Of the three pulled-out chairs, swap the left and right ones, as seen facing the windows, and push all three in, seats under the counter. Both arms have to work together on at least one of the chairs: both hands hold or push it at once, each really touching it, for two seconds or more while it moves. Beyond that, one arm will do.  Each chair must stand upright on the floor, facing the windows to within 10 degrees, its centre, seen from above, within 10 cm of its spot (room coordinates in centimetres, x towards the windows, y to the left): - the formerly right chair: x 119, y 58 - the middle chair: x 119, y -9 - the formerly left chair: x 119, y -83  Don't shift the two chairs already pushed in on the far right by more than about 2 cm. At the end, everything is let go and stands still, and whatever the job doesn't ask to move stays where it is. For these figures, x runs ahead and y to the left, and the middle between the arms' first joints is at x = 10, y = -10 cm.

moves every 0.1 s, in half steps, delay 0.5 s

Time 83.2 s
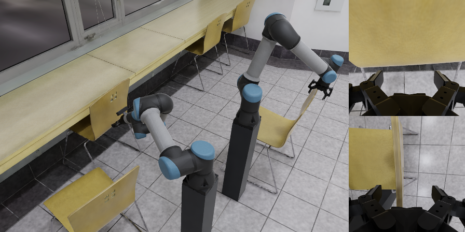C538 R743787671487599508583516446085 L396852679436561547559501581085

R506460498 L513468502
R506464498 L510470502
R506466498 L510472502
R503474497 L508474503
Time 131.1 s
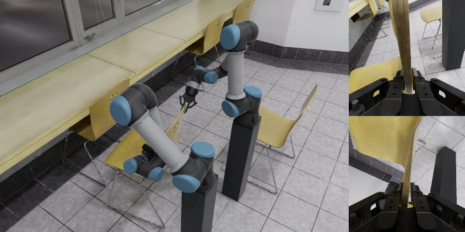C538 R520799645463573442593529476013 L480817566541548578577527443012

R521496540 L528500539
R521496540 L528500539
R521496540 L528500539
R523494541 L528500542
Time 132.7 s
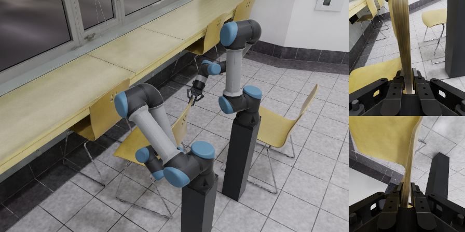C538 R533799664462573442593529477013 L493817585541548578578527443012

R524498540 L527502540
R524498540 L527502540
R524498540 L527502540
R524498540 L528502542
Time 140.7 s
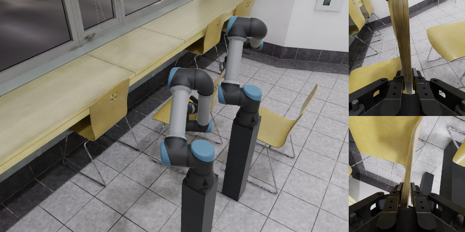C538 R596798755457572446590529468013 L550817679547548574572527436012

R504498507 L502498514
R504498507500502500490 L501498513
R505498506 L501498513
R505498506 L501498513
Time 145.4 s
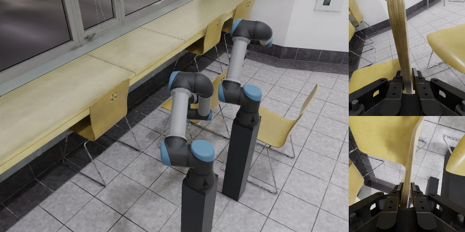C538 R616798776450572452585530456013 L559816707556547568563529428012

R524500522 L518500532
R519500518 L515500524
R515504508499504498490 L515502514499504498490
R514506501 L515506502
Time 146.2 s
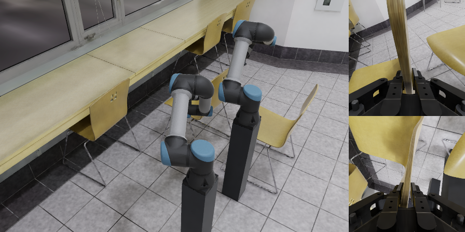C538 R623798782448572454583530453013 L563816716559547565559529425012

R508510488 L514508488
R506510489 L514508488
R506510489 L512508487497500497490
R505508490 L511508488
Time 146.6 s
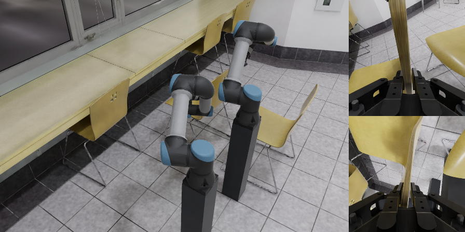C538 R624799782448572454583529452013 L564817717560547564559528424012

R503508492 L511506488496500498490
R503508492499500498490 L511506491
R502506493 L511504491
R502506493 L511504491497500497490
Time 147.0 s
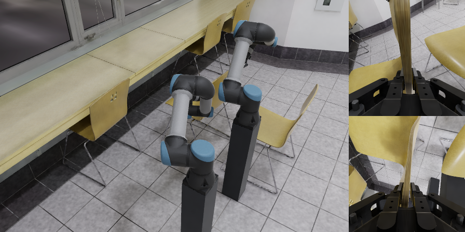C538 R626799780449572454583528452012 L565818716561547564559527424011

R502506493 L511504491
R502506493499500498490 L509504489
R502506493 L509504489497500497490
R502506493 L511504491
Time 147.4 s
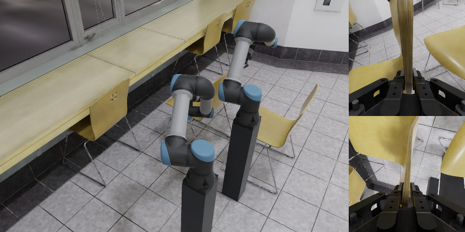C538 R627800779449572453583527451012 L566819715561547564560526424011

R502506493499500496490 L511504491
R502506493 L511504491497502497490
R500504494 L511504491
R500504497 L509502492
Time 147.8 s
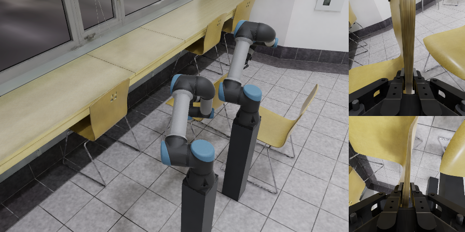C538 R627801779449572453583527451011 L567819714561547564560525424011

L508500493
L508500493
L506500495
L506500495
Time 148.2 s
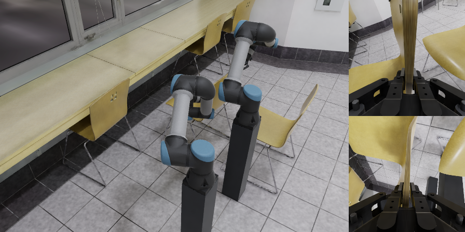C538 R628801778450572452583526451011 L567820713561547564560525424011

L506500495
L505498496
L504498499
hold
R496498501
R496498501
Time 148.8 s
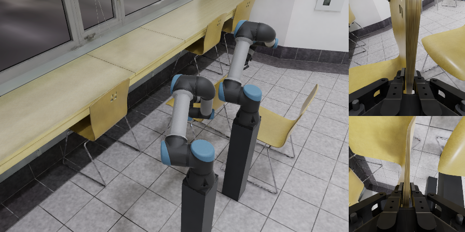C538 R628802778450572452584525451011 L568820713562547563560524424011

R496498501
R496498501
R496498501
R496498501
R496498501
R496498501500500500540 L501496502500500500540
R497498503500500500540 L500496500500500500540
R497498503500500500540 L500496500500500500540
R497498503500500500540 L500496500500500500540
R497498503500500500540 L498498501498500501540
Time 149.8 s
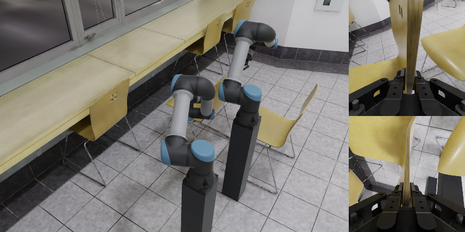C538 R628802777451573452584525451011 L568821712562547563560523423011

R498498501500500500540 L496500501498498501540
R507490508500500500539 L486496493498498501535
R513482512500500500534 L480492486498498501534
R520474517500500500529 L473488478498498501525
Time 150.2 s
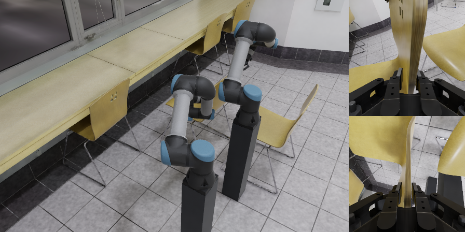C538 R628802777451572452584525451025 L569820712562547563560523423028

R526470520500500500518 L468484475500500500511
R527470522 L465482472
R526476517 L468482475
R526476517 L468482475
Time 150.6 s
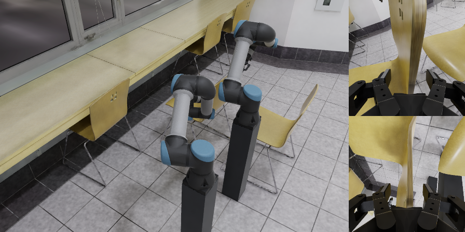C538 R628801778450572452584525451061 L569819712562547563560523423067

R526478517 L468482475
R524478516 L468484475
R524480516 L469484477
R523482514 L470486478
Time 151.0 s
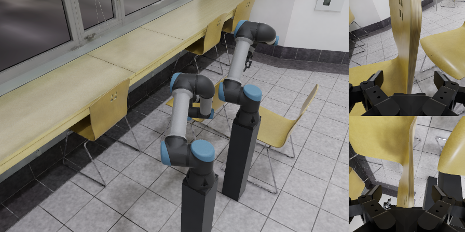C538 R630797780450573452584525451085 L566817709562547562560523423085

R522484513 L472486480
R520486511 L476488481
R519490510 L478490484
R518484508 L480484486
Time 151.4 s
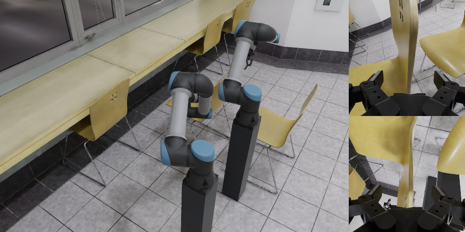C538 R632793783450573452584525451085 L563815706563547562559523423085

R518478508 L480476486
R518470508 L478470487
R518466508 L478466487
R514474507 L481472490
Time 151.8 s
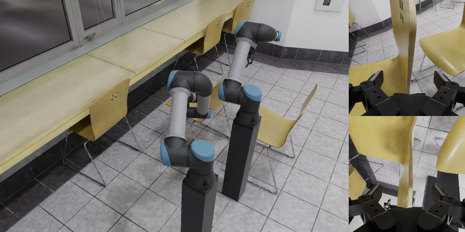C538 R634790785450573452584525451085 L560813704563547562559523423085

R511484504 L485482492
R510492502 L489490496
R507498499 L490498498
R507502499 L492500499
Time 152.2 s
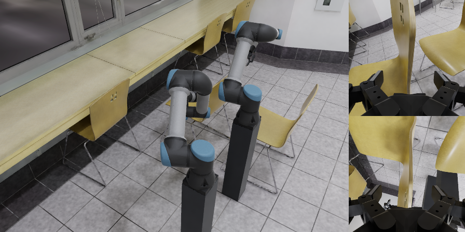C538 R635787786450573452584525451085 L559810702563547562559523423085

R507504499 L492502499
R506504498 L494504500
R504506499 L494504500
R502504499 L497502500
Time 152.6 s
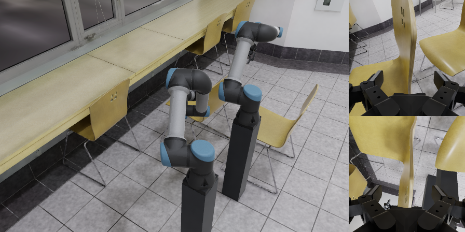C538 R636784787450573452584525451085 L558807701563547562559523423085

R502504499
hold
hold
hold
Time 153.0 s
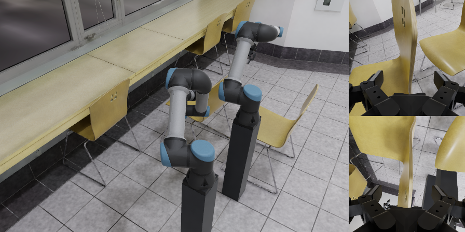C538 R637784787450573452584525451085 L557807701562547563560523423085

hold
L495496494498498501500
L475476477497496503500
L444450448495492507500
L410418411494488511500
L379392367490484516500
L357378320487482519500
L383402347490486516500
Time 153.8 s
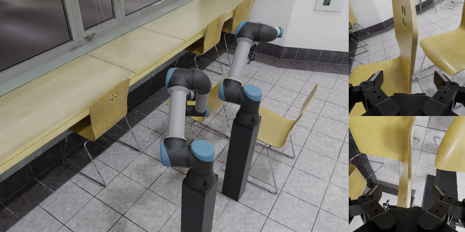C538 R637784787450572452584525451085 L556807700562547563560523423085

L380404313488484516500
L381412283488484516500
L408432321491486514500
L407438292489486515500
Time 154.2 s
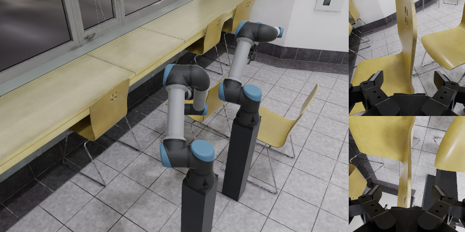C538 R637784786450572452584525451085 L547799691557551564562523425085

L416450279488486516500
L423460268486486515500
L435472279488488513500
L452482322491490511500
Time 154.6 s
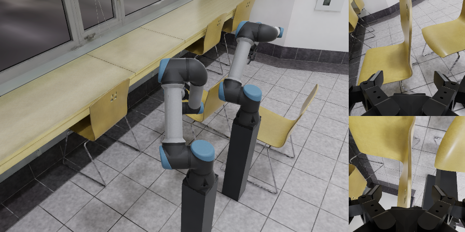C538 R637784786450572452584525451085 L532787670549558565565524428085

L469490379492494507500
L482494428495496504500
L491496463
L496498483
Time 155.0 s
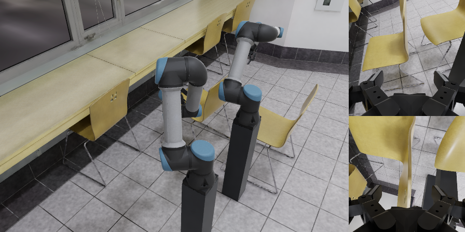C538 R637784786450572452584525451085 L522781644542565564568525431085

L499498493
hold
hold
hold
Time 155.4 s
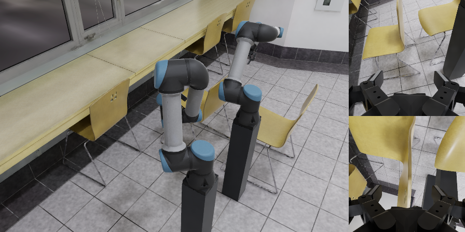C538 R637784786450572452584525451085 L517779627537568563569525432085

hold
hold
R501504502503498500500
R507516508511496504500
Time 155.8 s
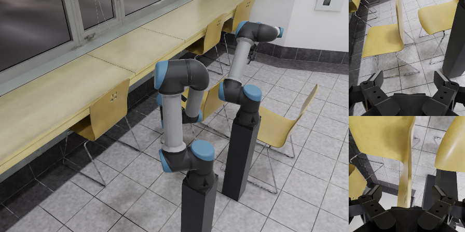C538 R637784786450572452584525451085 L517779625537569563569524432085

R514534517524490506500
R525554526538484510500
R535572534553476512500
R544584541566468515500
R551592543576462514500
R555594545581456511500
R558592542586452507500
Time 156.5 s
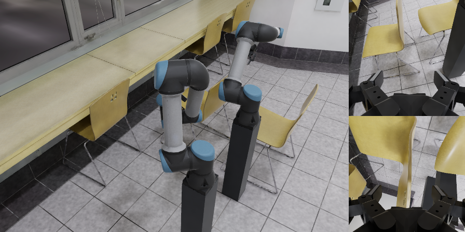C538 R637786787450574454584528454085 L517779625537569563570525432085

R558586540585450503500
R556576534584448499500
R551564528578450496500
R545550522569456493500
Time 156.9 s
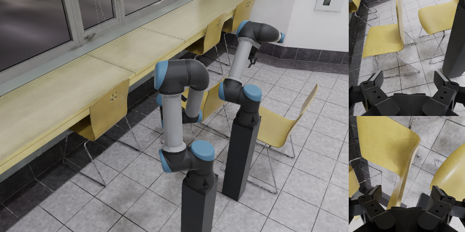C538 R642796792451581468587542473085 L517779625537569563570525432085

R537538515557462493500
R529524509542472493500
R520514504527482495500
R513508502516490497500
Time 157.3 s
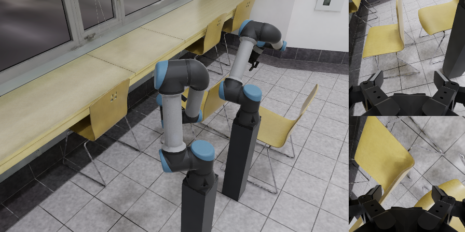C538 R648807797453587488588548507085 L517779625537568563570525432085

R508504501509494498500
R506502500
hold
hold
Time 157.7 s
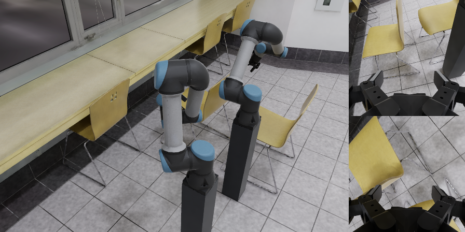C538 R653812799456590502585541532085 L517779625537568563570525432085

hold
hold
hold
R499504498
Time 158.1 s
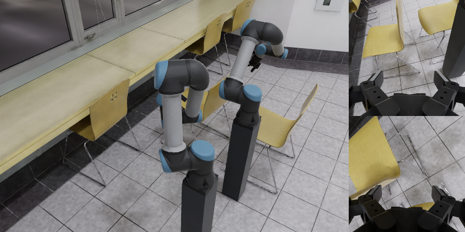C538 R654813799457590505585538537085 L517779625537568563570525432085

R496520495503500503500
R492544491505498503500
R488574486510496505500
R480608477514492507500
R472636468519490510500
R463658455523486512500
R453672440526484512500
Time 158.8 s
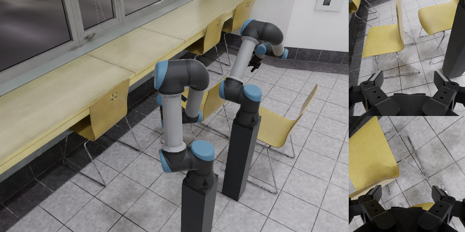C538 R654813799457590506585538538085 L517779625537568563570525432085

R442680424530482513500
R430682410535482512500
R418678394537482513500
R406666380539482511500
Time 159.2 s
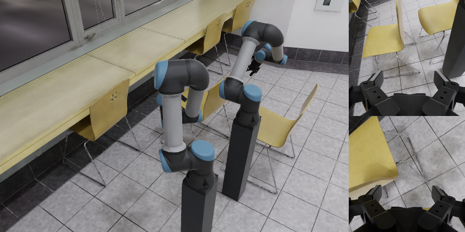C538 R652823797455589510583537542085 L517779625537568563570525432085

R394648369540482510500
R386628360542480509500
R380604355542480509500
R376580354543482507500
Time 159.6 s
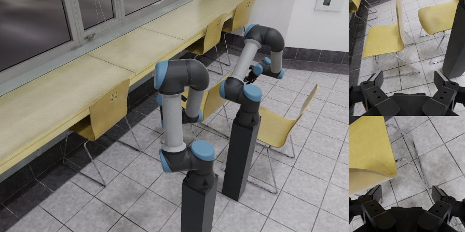C538 R646844789449584518577535552085 L517779625537568563570525432085

R375554357543482507500
R376532361542484506500
R382510370541486504500
R388494380538486504500
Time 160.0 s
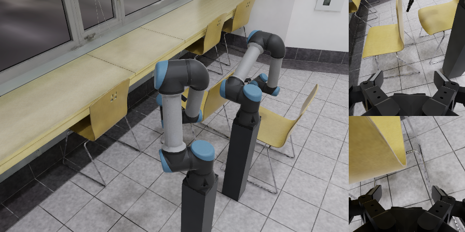C538 R635862775444578527572528564085 L517779625537568563570525432085

R398480392537488503500
R412472407531490502500
R425470422527492500500
R439472439521494500500
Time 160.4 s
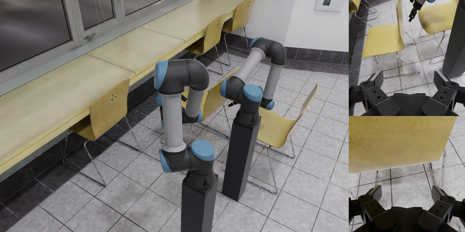C538 R621870758440571537566518573085 L517779625537568563570525432085

R456478456514496501500
R469486471508498501500
R481494482
R488498489
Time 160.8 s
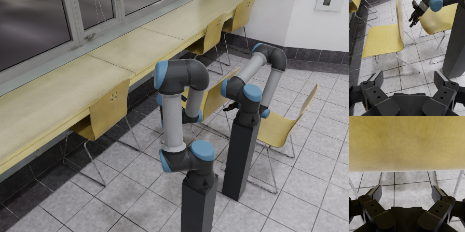C538 R608868745437564544562506578085 L517779625537568563570525432085

R493500492
R495502494
R496502495
R497504497
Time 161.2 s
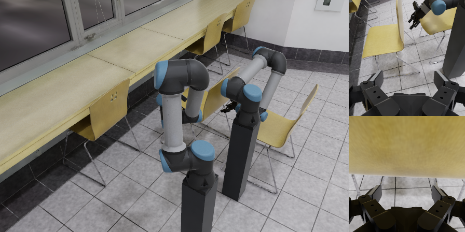C538 R603865740436561548560500580085 L517779625537568563570525432085

R497502497
hold
hold
hold
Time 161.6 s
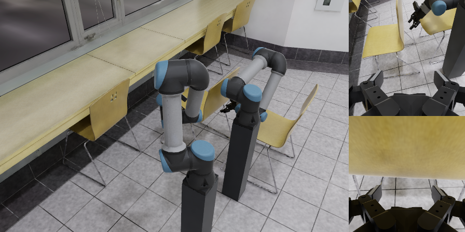C538 R602865739436560548560500580085 L517779625537568563570525432085

hold
hold
R492500509
R483500517
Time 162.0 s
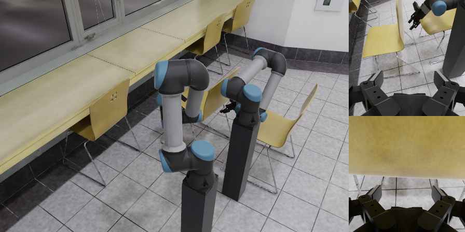C538 R602865738436560548560500580085 L517779625537568563570525432085

R474500525
R468500530
R465500533
R464500534
R462500536
R465500530
R467502532
R467502532
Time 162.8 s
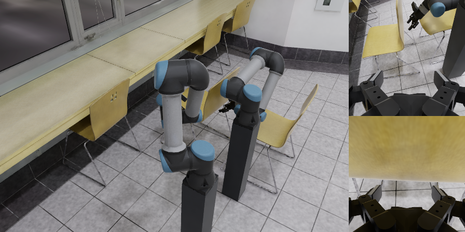C538 R599865741436560548560501580085 L517779625537568563570525432085

R466502535
R465500536
R463500537502498499500
R463498537
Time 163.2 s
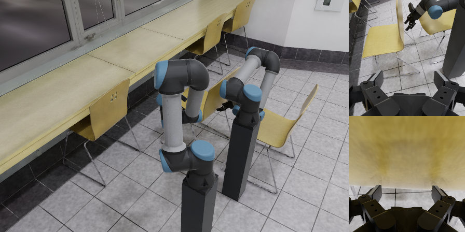C538 R595865745436560548560501580085 L517779625537568563570525432085

R465498539
R468496536
R469496538503498500500
R469496538
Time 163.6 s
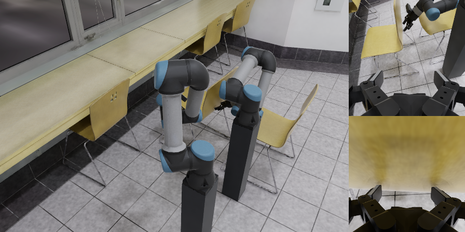C538 R591865748436561548560501580085 L517779625537568563570525432085

R468494539
R466494540
R466494543
R464494544
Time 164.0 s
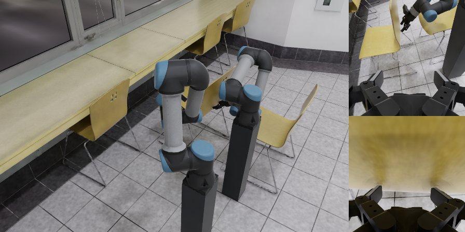C538 R587866752436561547560501580085 L517779625537568563570525432085

R464494544502498499500
R468494539
R468494539
R468494539
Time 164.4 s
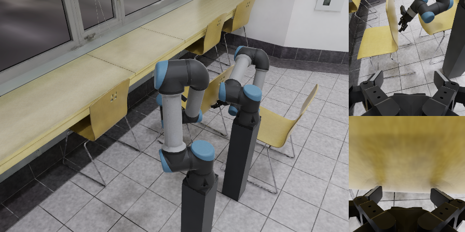C538 R583866756436560547560501580085 L517779625537568563570525432085

R466494540
R464494541503498500500
R464494541
R464494541
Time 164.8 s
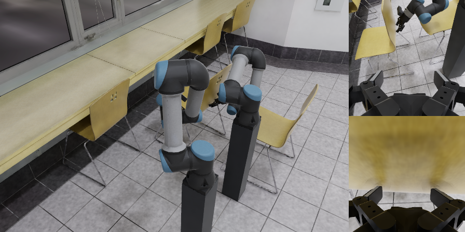C538 R579866760436561547559501580085 L517779625537568563570525432085

R463494543
R468494539
R468494539500498500500
R468492539
